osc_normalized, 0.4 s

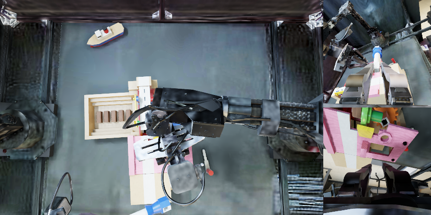R -68 -26 204, -55 -13 -83, 30 -95 -5, 21. L -199 98 276, 29 -93 -24, -85 -14 -50, 11. Camera 0 1 699, 12 0 -99, 1 -100 0

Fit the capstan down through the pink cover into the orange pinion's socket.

[-0.011, -0.024, 0.024, 0.013, -0.032, 0.036, 0.31, 0.019, -0.001, -0.014, -0.011, -0.052, 0.007, 1.00]
